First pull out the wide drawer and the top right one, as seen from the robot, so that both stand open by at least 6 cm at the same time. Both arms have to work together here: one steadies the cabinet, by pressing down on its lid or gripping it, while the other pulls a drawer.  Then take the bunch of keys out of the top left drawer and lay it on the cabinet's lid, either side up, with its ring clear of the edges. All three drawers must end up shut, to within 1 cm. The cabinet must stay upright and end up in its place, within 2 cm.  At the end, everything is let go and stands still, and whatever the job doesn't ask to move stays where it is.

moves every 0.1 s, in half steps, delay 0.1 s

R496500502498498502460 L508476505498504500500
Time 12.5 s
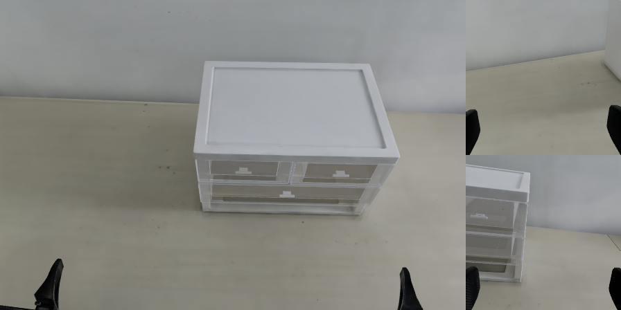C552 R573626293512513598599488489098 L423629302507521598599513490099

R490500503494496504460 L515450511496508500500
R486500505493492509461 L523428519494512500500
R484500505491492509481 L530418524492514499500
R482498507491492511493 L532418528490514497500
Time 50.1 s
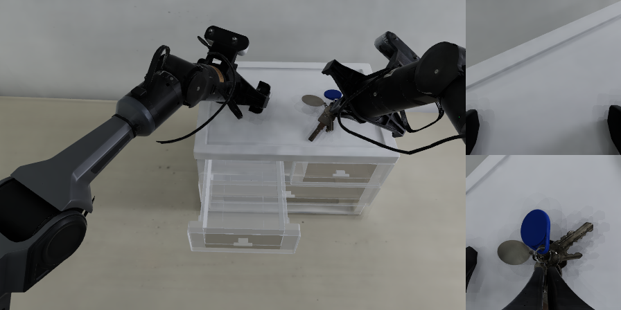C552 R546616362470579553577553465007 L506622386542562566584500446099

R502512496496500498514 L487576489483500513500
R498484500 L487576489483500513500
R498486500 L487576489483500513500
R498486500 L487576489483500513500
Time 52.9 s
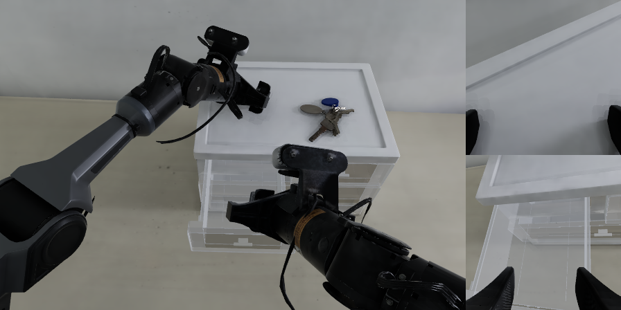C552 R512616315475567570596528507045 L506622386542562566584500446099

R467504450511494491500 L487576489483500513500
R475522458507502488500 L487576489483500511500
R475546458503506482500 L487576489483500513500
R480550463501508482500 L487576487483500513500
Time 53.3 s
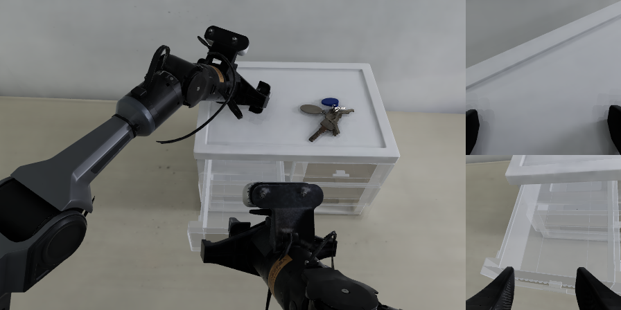C552 R505617306476563573597523512045 L506622386542562566584500446099

R492562474497514480500 L487576489483500513500
R501574482493520478500 L487576489483500513500
R505562488493518482500 L487576489483500513500
R505554514495518484500 L487576489483500513500
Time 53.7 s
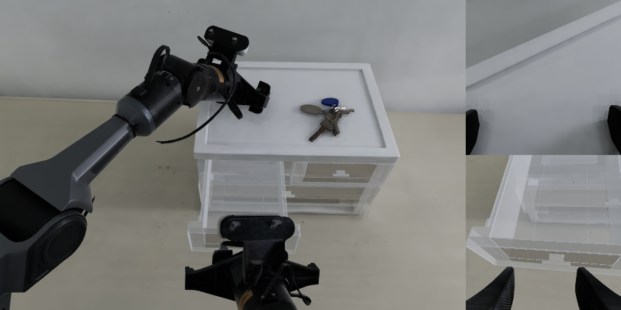C552 R503629302490568573599511504045 L506622386542562566584500446099

R506546538495516488500 L487576489483500513500
R504530564495512492500 L487576489483500513500
R501510580498506498500 L487576489483500513500
R495498571 L487576489483500511500
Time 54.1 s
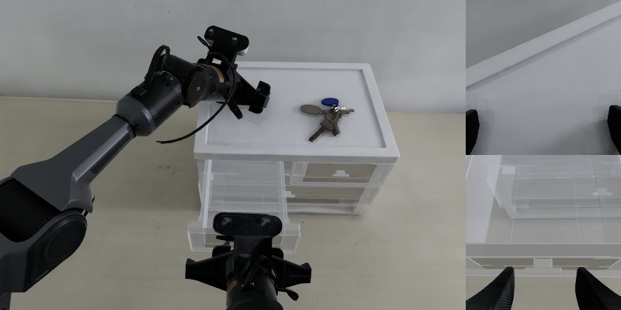C552 R504635308500570572600505496045 L506622386542562566584500446099

R493496573 L487576489483500513500
R493496579 L487576489483500513500
R493496571 L487576489483500513500
R495496573 L487576489483500513500
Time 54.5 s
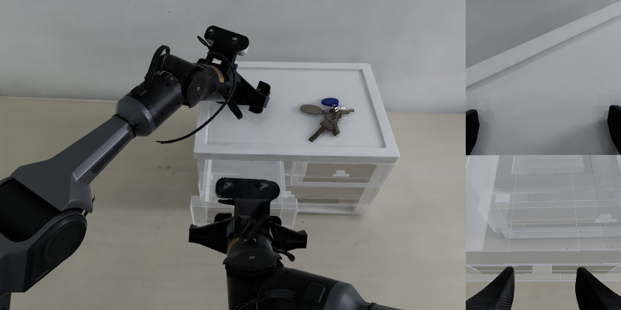C552 R505635321500570572600505495045 L506622386542562566584500446099

R493494571 L487576489483500513500
R495494571 L487576489483500513500
R493496547 L487576489483500511500
R493496539 L487576489483500513500
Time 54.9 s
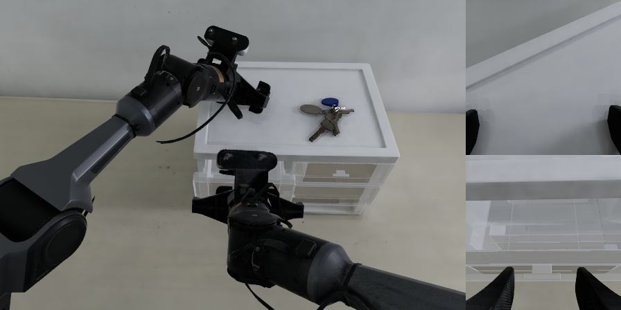C552 R505635332501570571600504495045 L506622386542562566584500446099

R492496535 L487576489483500513500
R492496537 L487576489483500513500
R492496531 L487576489483500513500
R493496522 L487576489483500513500
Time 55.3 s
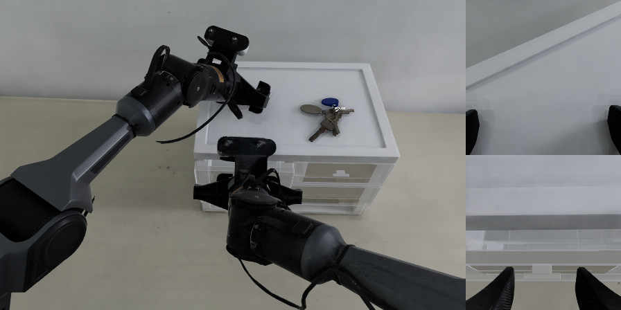C552 R506635338501570571600504495045 L506622386542562566584500446099

R493496520 L487576489483500513500
R491496521 L487576489483500513500
R491496521 L487576489483500513500
R491496521 L487576489483500513500
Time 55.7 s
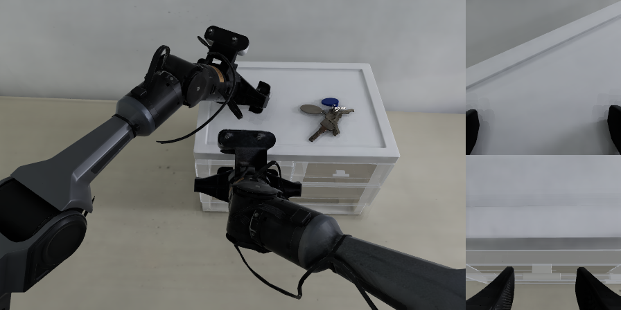C552 R506635341501570571600504495045 L506622386542562566584500446099

R493496516 L487576489483500513500
R493496512 L487576489483500513500
R492496507 L487576489483500513500
R492496505 L487576489483500513500
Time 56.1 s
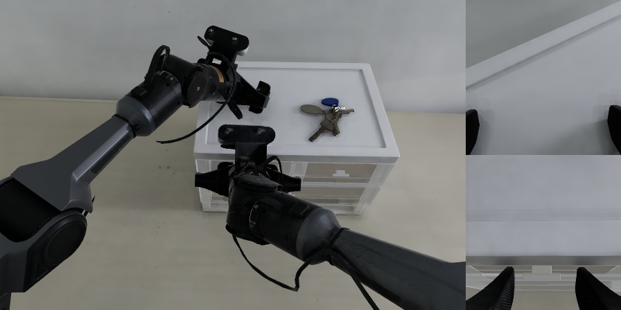C552 R506635342501570571600504496045 L506622386542562566584500446099

R492496505 L487576489483500513500
R492496505 L487576489483500513500
R492496505 L487576489483500513500
R492498505 L487576489483500513500
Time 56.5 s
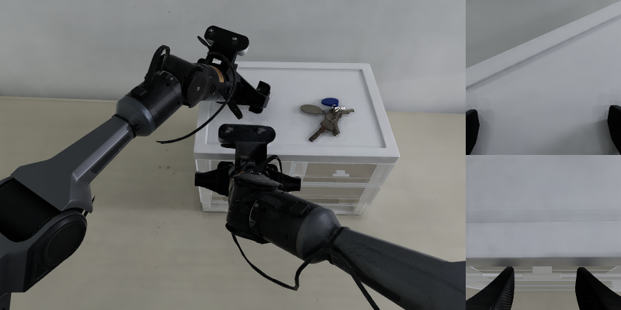C552 R506635342500571571600504495045 L506622386542562566584500446099

R494498502 L487576489483500513500
R495492482 L487566489483500511500
R493486460 L489554491485500511500
R517474447502492500500 L491540491487500509500
R544464439502488496500 L493526492491500509500
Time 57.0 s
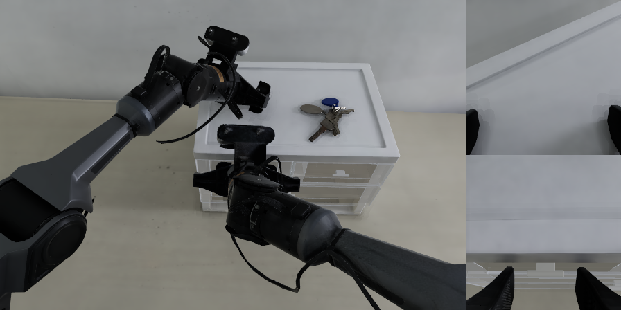C552 R505633339498570571600506498045 L506622386542563566584500446099

R555466448502488496500 L494520494490500507500
R565468460502486494500 L494504494494500504500
R574470467500484496500 L494486496498500502500
R578472469500482494500 L496474496
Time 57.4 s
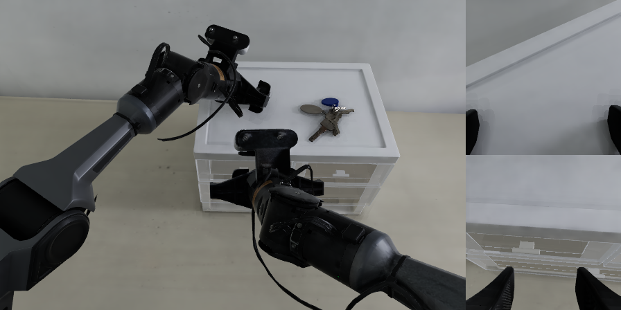C552 R512626334493568573600504506045 L506622386541564565585500447099

R578470467500480494500 L491460491502500500500
R578470465500480494500 L489446487
R574472467498480496500 L487436485508500495500
R570474467498480496500 L487430481508500495500
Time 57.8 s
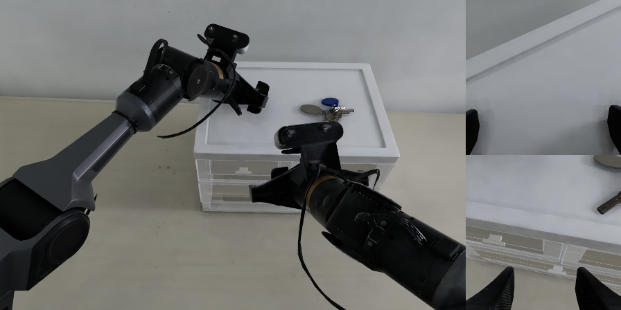C552 R525619331487567573599502516045 L505621384540567562585500447099

R560480468498482496500 L487428481510500495500
R550484471498484498500 L487436483508500495500
R540490473496486498500 L489444485508500495500
R526496476496488500500 L491450487508500495500
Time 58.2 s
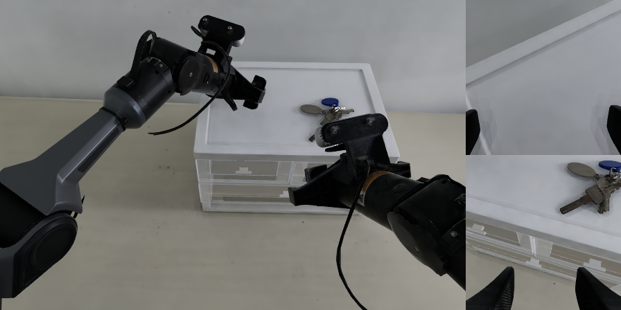C552 R536614329481567572597500526045 L503616382540567563585500447099

R521500477496490500500 L493454488508500495500
R518504475494492498500 L493454490508500495500
R517508477492494499500 L495454490508500495500
R514508475492496499500 L495456492508500495500
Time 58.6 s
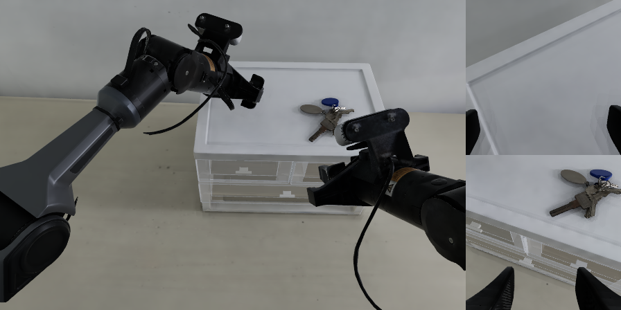C552 R540611328478566572595498531045 L502614380540567563585500447099

R513506477492496501500 L495456492508500495500
R513504477494496502500 L495456490508500495500
R511504479494494502500 L495456490508500495500
R505506480494496502500 L497458492508500495500
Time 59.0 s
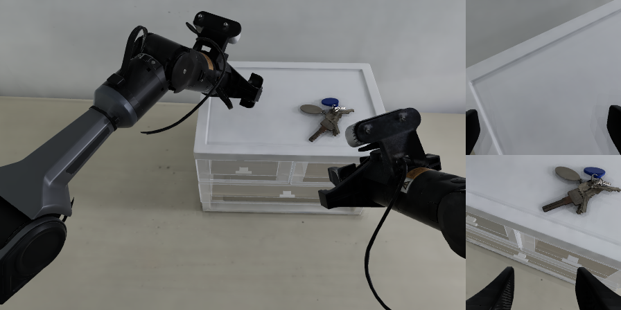C552 R543610327477566572594497533045 L501613379539567563585500447099

R499510480492496503500 L500460494508500493500
R497512480492498503500 L500462496508500493500
R495512482492498503500 L500462496508500493500
R495510482492500503500 L500462498508500493500
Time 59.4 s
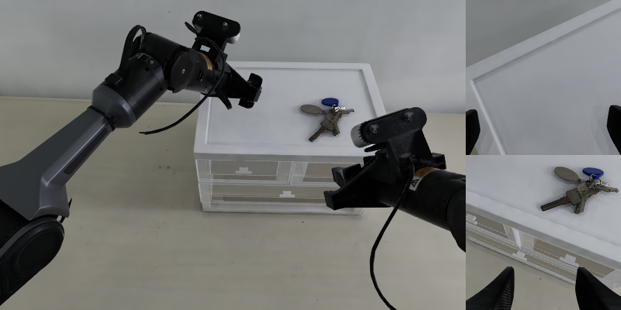C552 R543610327476566571594497534045 L501612379539567563585500447099

R495510482492500503500 L500466498508500495500
R495510486494500502500 L502476500506500496500
R495508490 L502486502
R498506494 L502496502
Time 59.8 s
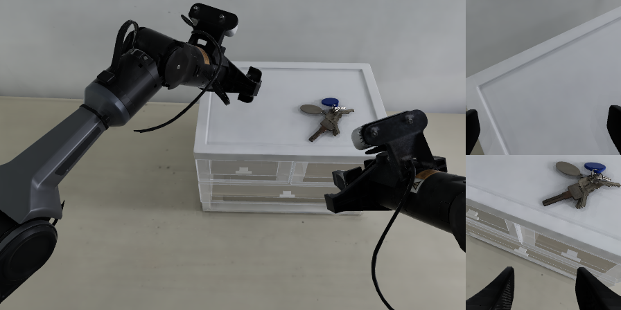C552 R544611325476568570594498534045 L501608379541564565585500447099

R498504496
hold
hold
hold
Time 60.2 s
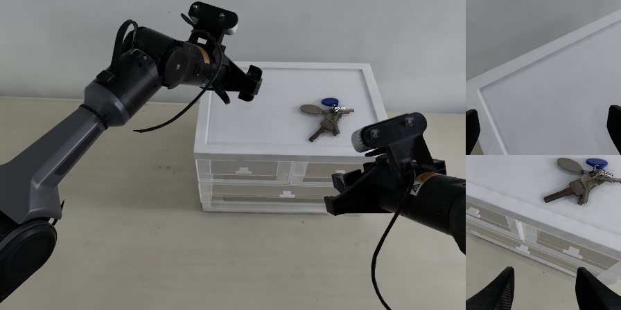C552 R543611325476568569594499534045 L501608379541564565585500447099

hold
hold
hold
hold
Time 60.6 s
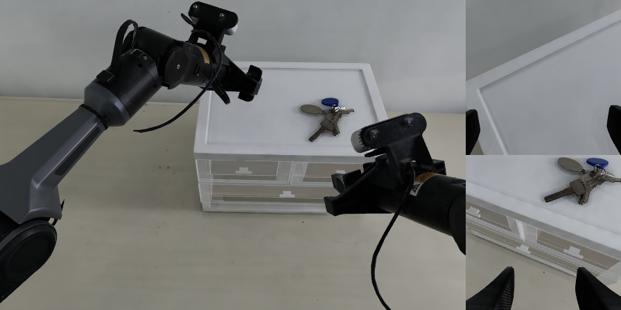C552 R543611325476568569594499534045 L501608379541564565585500447099

hold
hold
hold
hold
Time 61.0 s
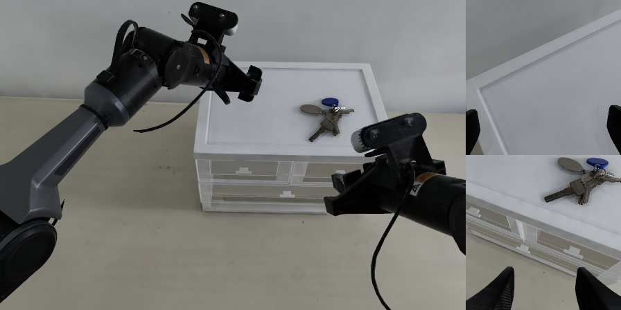C552 R543611325476568569594499534045 L501608379541564565585500447099

hold
hold
hold
hold
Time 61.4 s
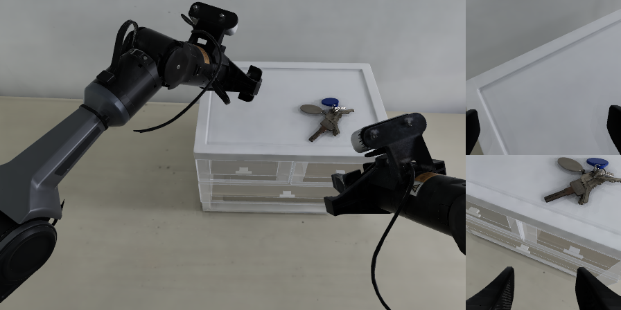C552 R543611325476568569594499534045 L501608379541564565585500447099

done
